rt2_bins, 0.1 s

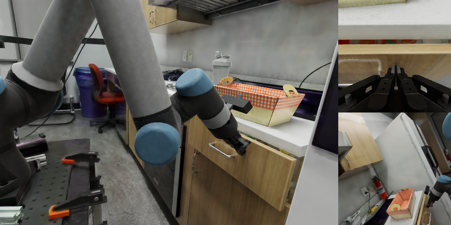R 631 -67 133, 69 6 -73, 8 -100 0, 1. Camera 223 -466 388, 37 89 -27, 93 -37 5

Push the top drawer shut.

0 130 128 128 128 127 128 255
